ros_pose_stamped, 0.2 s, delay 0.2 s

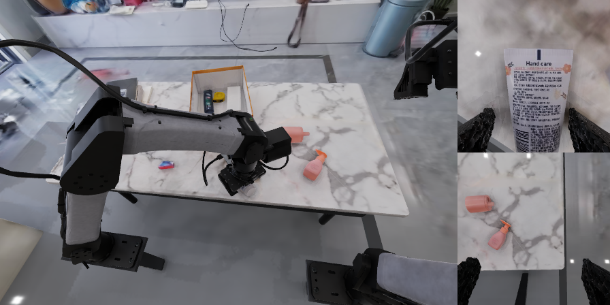R 279 -360 307, 46 -2 -89, -2 -100 1, 94. L 224 -29 16, 12 12 -99, 67 -75 -1, 70. Camera -41 -76 552, 56 15 -81, 14 -99 -8
right_pose: {position: {x: 0.2789, y: -0.3603, z: 0.3068}, orientation: {x: 0.972, y: -0.010, z: 0.236, w: 0.006}}
right_gripper: {position: 0.0940}
left_pose: {position: {x: 0.2239, y: -0.0287, z: 0.0163}, orientation: {x: -0.931, y: -0.354, z: -0.078, w: 0.034}}
left_gripper: {position: 0.0696}

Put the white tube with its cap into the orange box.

right_pose: {position: {x: 0.2787, y: -0.3601, z: 0.3069}, orientation: {x: 0.972, y: -0.010, z: 0.236, w: 0.006}}
left_pose: {position: {x: 0.2251, y: -0.0314, z: 0.0183}, orientation: {x: -0.931, y: -0.355, z: -0.079, w: 0.027}}
left_gripper: {position: 0.0666}
